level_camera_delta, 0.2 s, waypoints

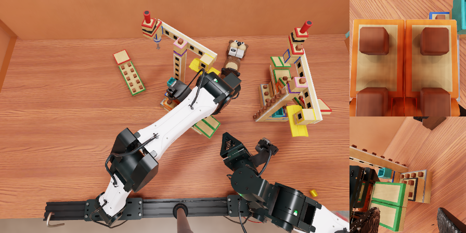R 168 601 139, -19 44 88, 58 77 -26, 49. L 30 645 256, -35 90 27, 61 0 79, 63. Camera 796, 0 94 34, 100 0 0

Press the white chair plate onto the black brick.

R479517499506514532501 L531527524504496504460
